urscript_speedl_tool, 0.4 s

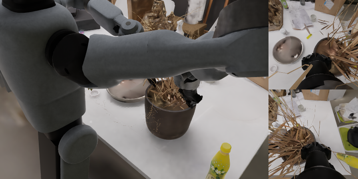R 235 613 718, 24 91 34, 65 11 -75, 8. L 94 613 875, 36 91 20, 66 -10 -74, 9. Camera 806, 0 59 81, 100 0 0

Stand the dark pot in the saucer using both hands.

speedl(in_tool([0.001, 0.002, 0.000, 0.00, 0.00, -0.01]), a=5) # right
rq_move(255) # right
speedl(in_tool([0.000, 0.002, 0.001, 0.01, -0.01, 0.00]), a=5) # left
rq_move(255) # left
